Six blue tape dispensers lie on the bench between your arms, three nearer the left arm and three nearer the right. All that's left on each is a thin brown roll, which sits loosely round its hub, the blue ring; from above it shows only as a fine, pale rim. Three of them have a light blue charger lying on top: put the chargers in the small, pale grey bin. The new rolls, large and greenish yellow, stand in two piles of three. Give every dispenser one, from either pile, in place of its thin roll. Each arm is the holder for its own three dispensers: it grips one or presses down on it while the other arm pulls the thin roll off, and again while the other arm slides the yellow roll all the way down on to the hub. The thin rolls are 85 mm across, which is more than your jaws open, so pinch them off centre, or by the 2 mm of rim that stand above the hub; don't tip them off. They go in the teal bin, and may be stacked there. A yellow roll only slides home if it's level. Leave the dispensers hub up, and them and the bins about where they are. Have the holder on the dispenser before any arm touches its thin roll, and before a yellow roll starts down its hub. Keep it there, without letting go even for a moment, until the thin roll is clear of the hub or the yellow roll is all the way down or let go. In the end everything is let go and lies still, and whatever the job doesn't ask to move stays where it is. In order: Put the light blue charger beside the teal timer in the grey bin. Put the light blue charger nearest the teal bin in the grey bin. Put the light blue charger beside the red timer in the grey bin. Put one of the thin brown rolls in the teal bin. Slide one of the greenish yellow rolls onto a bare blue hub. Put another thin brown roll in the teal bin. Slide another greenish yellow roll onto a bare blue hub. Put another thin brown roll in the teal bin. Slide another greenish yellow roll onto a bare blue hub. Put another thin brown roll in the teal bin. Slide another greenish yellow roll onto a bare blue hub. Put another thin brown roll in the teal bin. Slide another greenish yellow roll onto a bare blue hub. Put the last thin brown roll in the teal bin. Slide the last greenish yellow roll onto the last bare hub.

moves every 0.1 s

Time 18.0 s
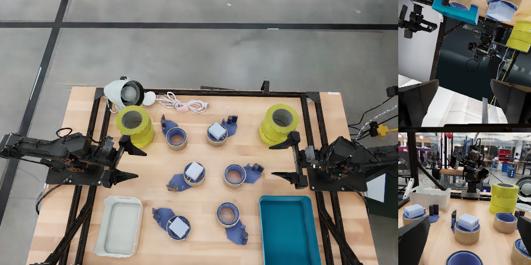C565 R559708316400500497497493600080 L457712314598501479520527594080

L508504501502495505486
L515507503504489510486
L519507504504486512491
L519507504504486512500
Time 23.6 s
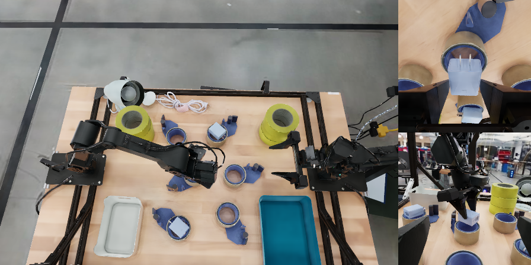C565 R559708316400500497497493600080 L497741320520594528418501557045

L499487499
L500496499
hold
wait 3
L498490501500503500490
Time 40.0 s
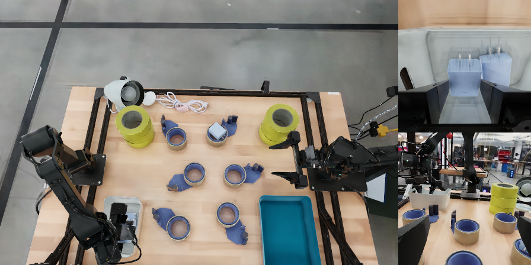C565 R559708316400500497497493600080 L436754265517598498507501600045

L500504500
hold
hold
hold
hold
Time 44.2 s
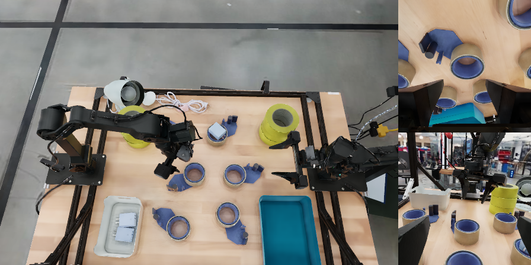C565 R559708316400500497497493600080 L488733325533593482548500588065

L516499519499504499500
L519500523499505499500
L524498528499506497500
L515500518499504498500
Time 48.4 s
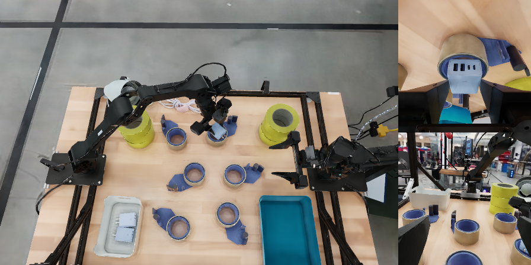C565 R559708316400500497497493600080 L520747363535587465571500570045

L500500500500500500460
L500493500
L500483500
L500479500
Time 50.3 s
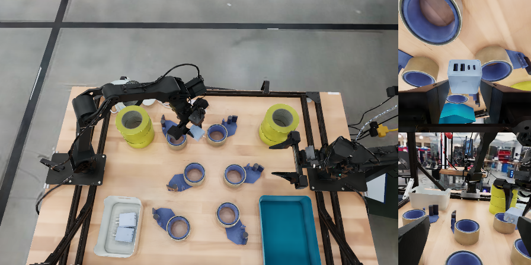C565 R559708316400500497497493600080 L497737355537588471562500579045

L480498490500496501490
L481498489501496501490
L475496483501496501490
L469497479500495501490
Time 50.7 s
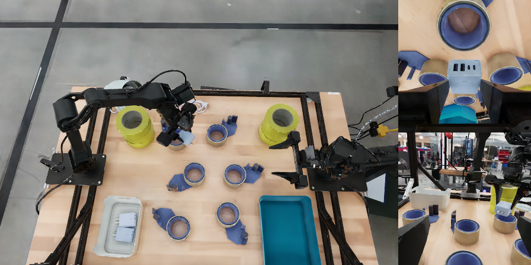C565 R559708316400500497497493600080 L487736350538589474557500582045

L481497487500496500490
L482497487500496501490
L477496481500495501490
L471495476500495501490
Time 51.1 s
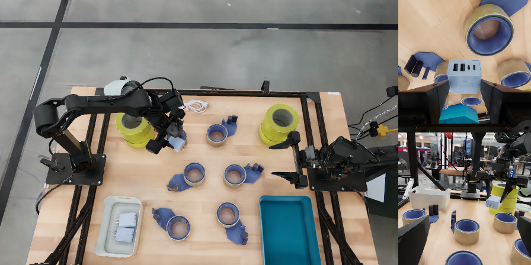C565 R559708316400500497497493600080 L478734343538589477551500586045

L482497486501497501490
L484497485501496501490
L479496479500495501490
L473496473500494502490
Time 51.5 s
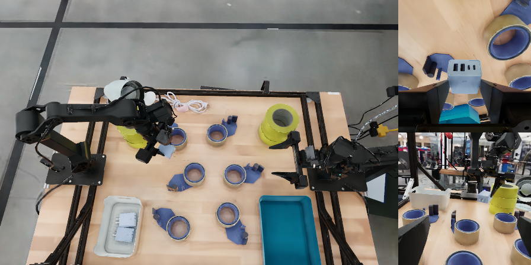C565 R559708316400500497497493600080 L470733335538590480546500589045

L484497485500496501490
L485497484500497501490
L480496478500496501490
L476496471500494501490
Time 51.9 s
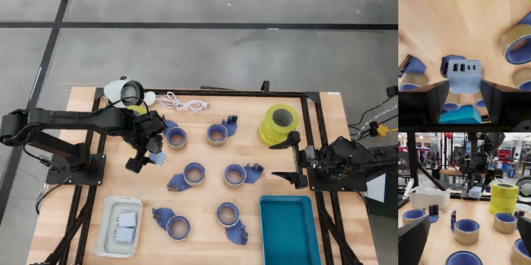C565 R559708316400500497497493600080 L463731327538591483541500591045

L485497483500496501490
L486497482500496501490
L482497476500496501490
L477497470500495501490
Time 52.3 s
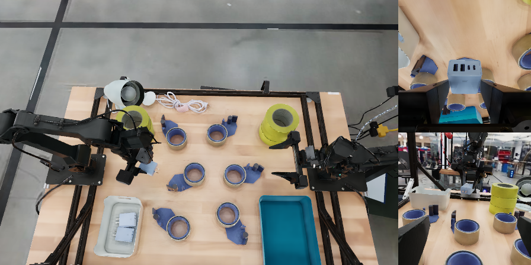C565 R559708316400500497497493600080 L456730318538591485535500594045

L485498482500496501490
L487498481500496501490
L484498475500495501490
L480498468499494502490
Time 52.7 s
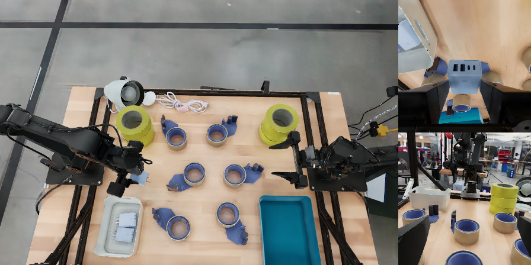C565 R559708316400500497497493600080 L449729309538592488529500596045

L487499480500496501490
L489500480500496501490
L487500473500496501490
L483500467499494502490
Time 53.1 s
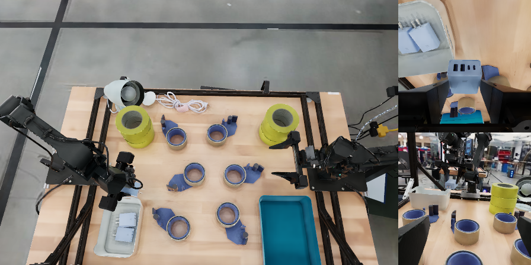C565 R559708316400500497497493600080 L444729299537592491524500597045

L490500479499496501490
L491503479500496501490
L489505473501496501490
L486506465500494501490
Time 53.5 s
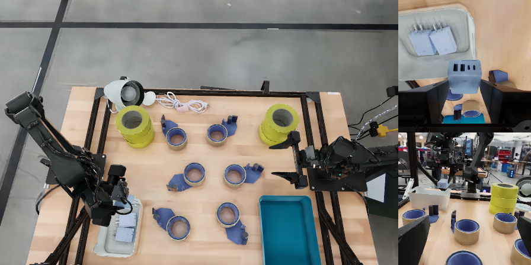C565 R559708316400500497497493600080 L439730288536593493518500598045

L492504478499496501490
L494510481499496501490
L494517476500495502490
L494517476500495502490
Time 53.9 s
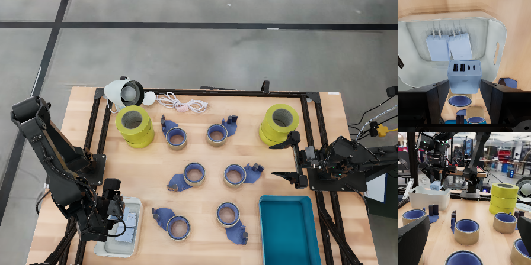C565 R559708316400500497497493600080 L436735279535594495511501599045

L498519487500496501490
L499521494
L500520496500498500490
L500516497
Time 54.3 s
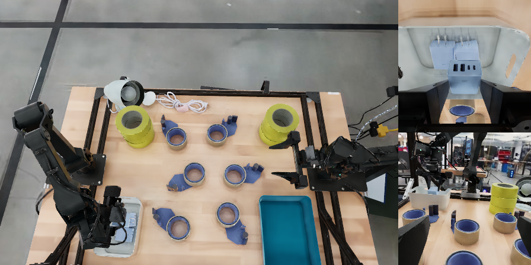C565 R559708316400500497497493600080 L436742276534594497508501600045

L500508498
L499507499
L500508500
L500509500
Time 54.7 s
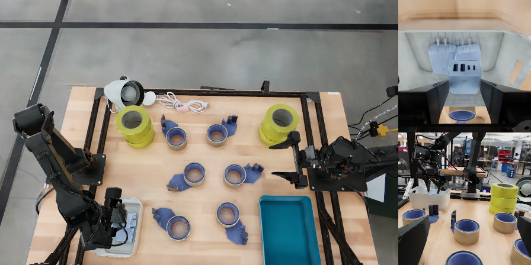C565 R559708316400500497497493600080 L436746276535594497508501600045

L500507500
L500506500
L500506500
L500506500
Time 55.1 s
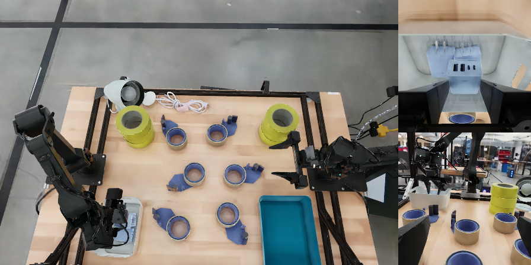C565 R559708316400500497497493600080 L436748276535594497508501600045

L500505500
L499504501
L499502500
hold
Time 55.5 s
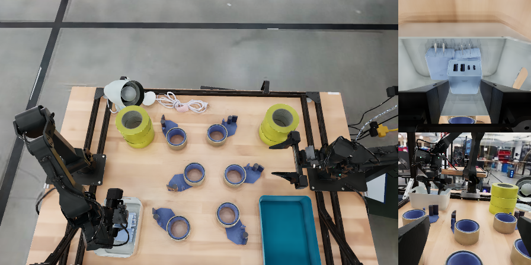C565 R559708316400500497497493600080 L436749276534594497508501600045

hold
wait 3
L501499500500500500514
L500500500500500500511
L500500500500500500509
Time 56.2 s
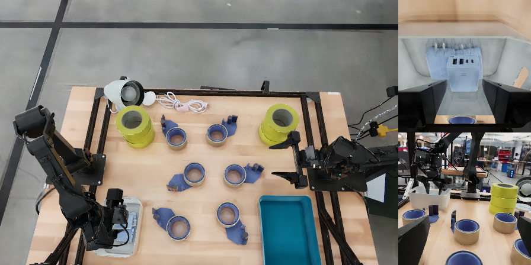C565 R559708316400500497497493600080 L436749276535594497508501600054

hold
hold
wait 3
L500489500
L500477501
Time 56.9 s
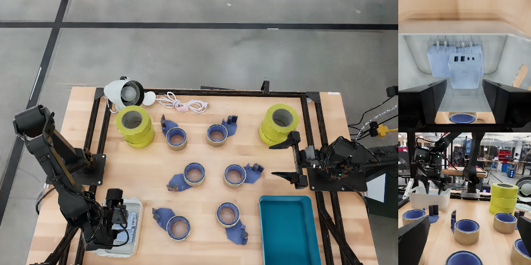C565 R559708316400500497497493600080 L436747276535594496508501600054

L506469503500499498525
L512468507500500496525
L510479505500500496516
L517489508500500496500
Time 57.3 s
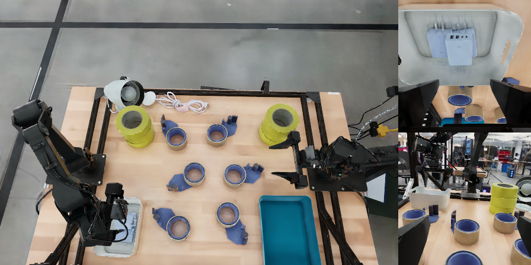C565 R559708316400500497497493600080 L440737278539592497507500600079

L526492513500500496500
L531490516500500495500
R499505501500501496460 L531494515500500495500
R498511503500502492460 L532498516499500495500
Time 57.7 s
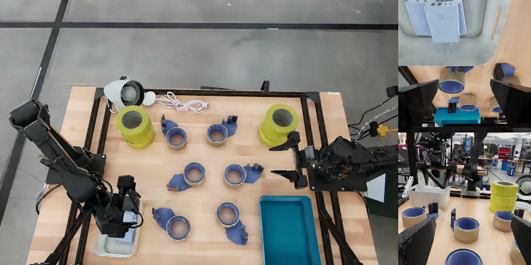C565 R558709317400503498498493600059 L452734284545589497507501600079

R498513504499503490468 L534500516499500495500
R498509503499502493487 L522500511500500496500
R498509503499502493500 L522501511500500496500
R498513503499502491500 L527503514500500496500
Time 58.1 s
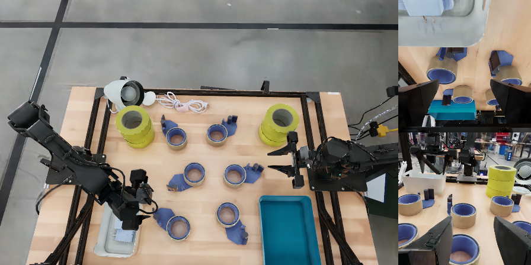C565 R557714318401514501500494600037 L462734289550587496506501600079

R498513504499503490500 L534503517500500495500
R498509503499503492500 L522502511500500497500
R498508503499502493500 L522503511500500497500
R498511504499502491500 L527503513500500495500
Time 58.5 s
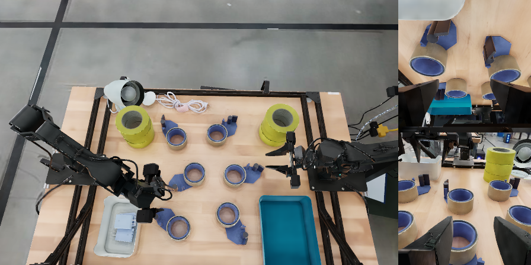C565 R556718320404526504503495600037 L473735294554584496506501600079

R498513505499503490500 L534503516500501494500
R498508502499502493500 L522503511500500497500
R498510503499503493500 L522503511500500497500
R498512504499503491500 L528502513500500495500
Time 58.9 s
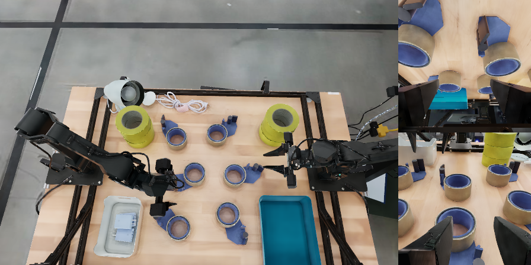C565 R555723321407537507506495600037 L484737300559581496506500600079

R497514505498503489500 L534504517500500494500
R498509503499502493500 L522503510500501496500
R498509502499502493500 L522503510500500497500
R498513503498503491500 L528504513499500496500
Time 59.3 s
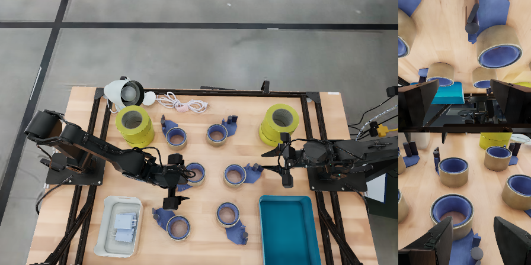C565 R554727322413548509508496600037 L494739305564577496506500600079

R497513505498504489500 L534504517499500495500
R499509503499502493500 L522502511500501496500
R499510503499502493500 L522504509500500496500
R498513503498503491500 L528505513500500495500
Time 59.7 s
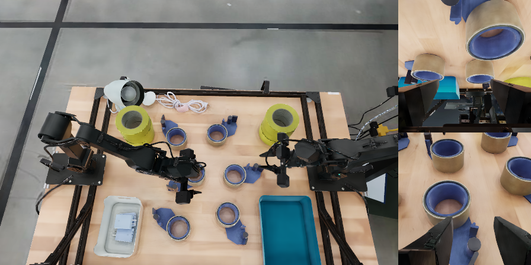C565 R553733324420558511512497599037 L505740310568573496506501600079

R497514504498503489500 L534505517500500494500
R499510502498502492500 L522503510500501497500
R499509502498502493500 L519505509500500497500
R499511502498502492500 L521507510500500497500
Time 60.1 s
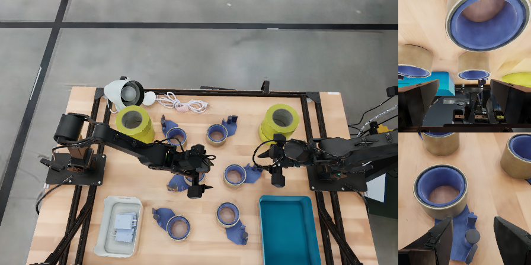C565 R553738325428569512515498599037 L514743315572569495506500600079

R499512502498503492500 L522507511500500496500
R500509502498502494500 L517505508500500497500
R499506501498502495500 L514504506
R500504501499501497500 L508502503
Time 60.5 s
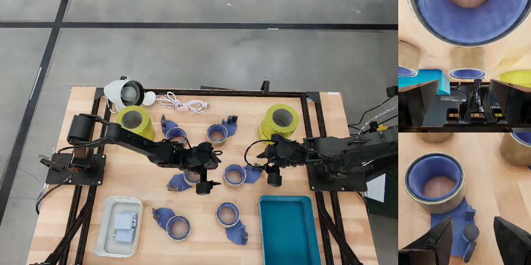C565 R553741326435575513517499598037 L521745318574567496506500600079

R500505500499501497500 L505503502500501498500
R500508500499501495500 L504506502
R500507501499502495500 L504507502
R500506501499502496500 L503506501500500499500
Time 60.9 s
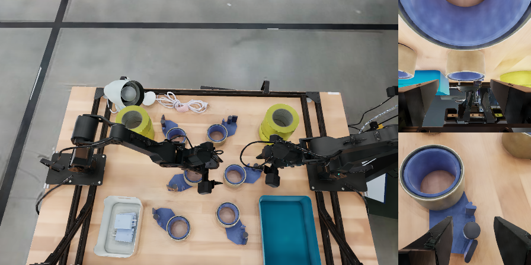C565 R552744326439578513519499598037 L523747319575566495506500600079

R500505501499501497500 L503504502
R500505500499501497500 L503504501
R500504500499501497500 L502505501
R500504500499501496500 L503504502
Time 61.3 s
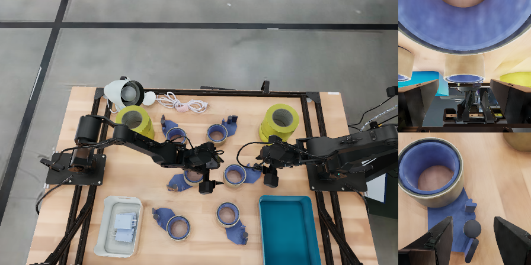C565 R552746326443581513520499598037 L524749319576565495506500600079

R500503500 L502503501
hold
hold
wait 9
R499506500
